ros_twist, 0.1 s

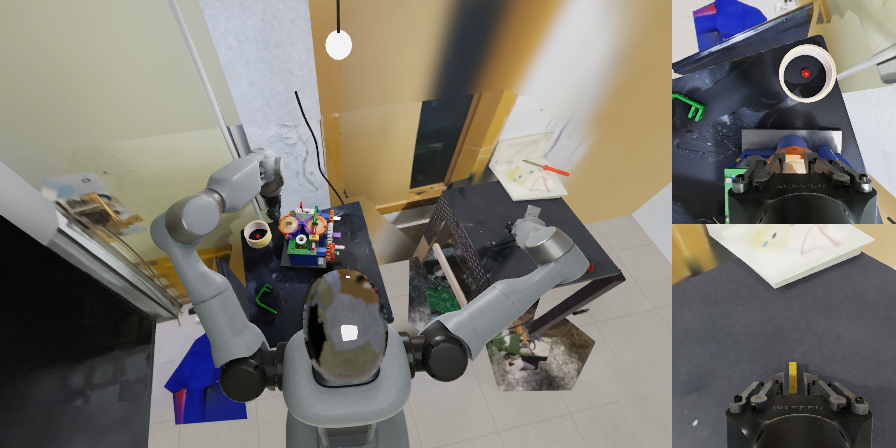R 522 -739 14, 48 -34 -81, -53 -85 4, 24. L 551 191 169, -1 1 -100, 99 -12 -1, 22. Camera -173 16 1247, 54 -3 -84, -8 -100 -2

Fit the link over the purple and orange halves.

right_twist: {linear: {x: -0.001, y: -0.004, z: 0.002}, angular: {x: 0.02, y: -0.02, z: -0.02}}
right_gripper: {position: 0.000}
left_twist: {linear: {x: 0.000, y: 0.000, z: 0.000}, angular: {x: 0.00, y: 0.00, z: 0.00}}
left_gripper: {position: 0.005}
